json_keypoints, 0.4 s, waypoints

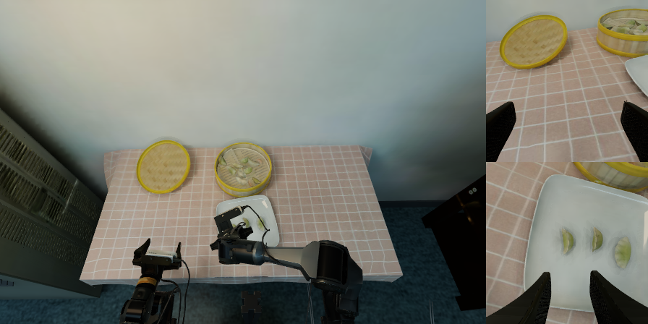R 206 50 127, 48 1 -87, 33 -93 18, 35. L 171 283 139, 92 -5 -38, -10 -99 -11, 99. Camera -90 0 1005, 57 1 -82, -2 -100 -2
{"right": {"points": [148.3, 49.6, 232.2, 197.3, 75.9, 122.3, 215.4, 24.5, 132.1]}, "left": {"points": [60.2, 289.6, 184.2, 165.2, 224.3, 132.6, 177.1, 342.4, 145.4]}}

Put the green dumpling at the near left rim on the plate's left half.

{"done": true}
